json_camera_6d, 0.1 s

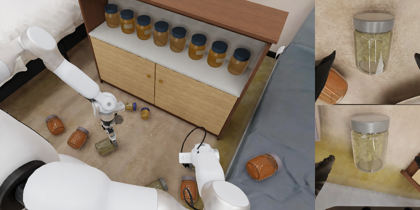R 202 285 1095, 10 29 95, -3 -96 29, 101. L -274 178 1176, -15 65 74, 54 68 -50, 100. Camera 1171, 3 -60 -80
{"right": {"position": [0.202, 0.285, 1.095], "rotation": [-0.995, 0.058, 0.084, -0.031, -0.956, 0.291], "gripper": 0.101}, "left": {"position": [-0.274, 0.178, 1.176], "rotation": [0.830, -0.327, 0.452, 0.538, 0.682, -0.495], "gripper": 0.100}}

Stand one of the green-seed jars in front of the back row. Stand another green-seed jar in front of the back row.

{"right": {"position": [0.202, 0.289, 1.095], "rotation": [-0.995, 0.060, 0.086, -0.032, -0.956, 0.293], "gripper": 0.101}, "left": {"position": [-0.275, 0.181, 1.176], "rotation": [0.830, -0.326, 0.452, 0.538, 0.683, -0.495], "gripper": 0.101}}
